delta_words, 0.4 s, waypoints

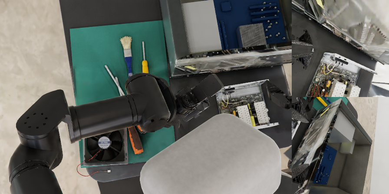R 342 905 229, -45 60 66, 83 2 55, 92. L 178 1119 196, 46 84 30, 55 0 -83, 17. Camera 1157, 0 99 17, 100 0 0

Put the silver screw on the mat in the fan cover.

L right 13 down 30 away 3 tipaway 0 close 1
